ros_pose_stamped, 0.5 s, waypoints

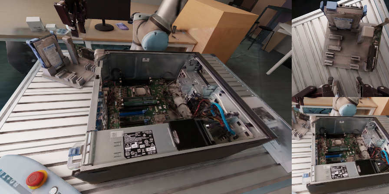R 178 -292 211, 4 -5 -100, -94 35 -5, 44. Camera 693 -158 410, -63 23 -75, 20 97 13
pose: {position: {x: 0.1779, y: -0.2918, z: 0.2112}, orientation: {x: -0.571, y: 0.820, z: -0.033, w: 0.001}}
gripper: {position: 0.0443}

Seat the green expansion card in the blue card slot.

pose: {position: {x: 0.0597, y: -0.3052, z: 0.1051}, orientation: {x: -0.504, y: 0.862, z: -0.046, w: -0.008}}
gripper: {position: 0.0438}
